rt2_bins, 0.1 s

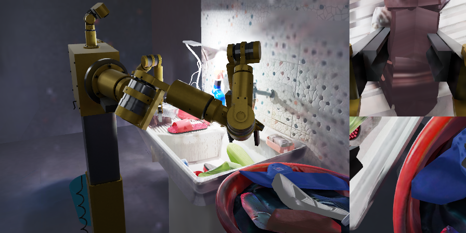R 436 -460 357, 25 4 -97, 58 -81 11, 91. L 363 328 192, 1 -1 -100, -26 -96 1, 33. Camera -240 -1392 881, 35 87 -34, 93 -38 0

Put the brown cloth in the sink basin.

0 128 128 128 128 128 128 0 128 128 128 128 128 128 255
